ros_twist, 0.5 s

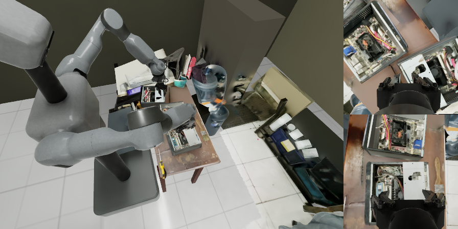R 555 -40 112, 11 20 -97, 99 5 12, 89. L 485 321 107, 7 0 -100, -77 63 -6, 33. Camera 325 -527 1024, 16 57 -81, 96 -27 0

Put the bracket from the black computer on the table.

right_twist: {linear: {x: 0.059, y: 0.023, z: 0.000}, angular: {x: 0.12, y: -0.05, z: 0.03}}
right_gripper: {position: 0.089}
left_twist: {linear: {x: -0.066, y: 0.037, z: 0.004}, angular: {x: -0.02, y: 0.09, z: 0.57}}
left_gripper: {position: 0.034}
